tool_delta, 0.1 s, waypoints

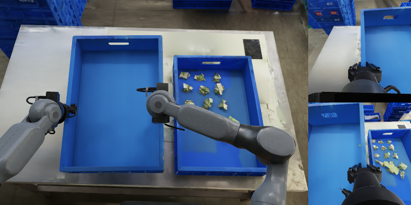R 26 1048 497, 0 91 42, 100 1 -1, 14. L -352 1050 495, 1 85 53, 100 -1 -1, 17. Camera 1243, 0 90 44, 100 0 0

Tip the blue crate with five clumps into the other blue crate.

R485501536499493500486 L483496530501493500483
